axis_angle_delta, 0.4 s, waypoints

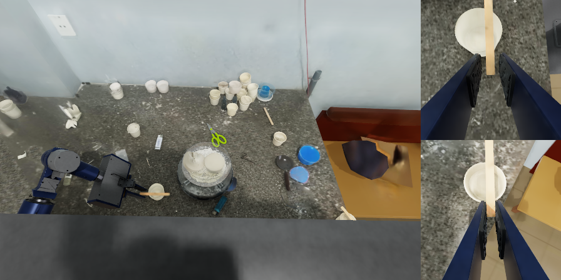R 234 -518 61, 44 24 -86, 48 -88 1, 8. L 353 248 49, -1 -50 -86, -100 1 0, 20. Base. Head 0 57. Camera 120 2 780, 54 -1 -84, 1 -100 2

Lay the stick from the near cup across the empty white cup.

right position: 3.4 3.7 6.0; rotation: 0.09 0.06 0.99 5.5; gripper: 0.0
left position: 0.0 0.4 4.5
base: 0.0 0.0 -0.1
head: 0.0 -0.1
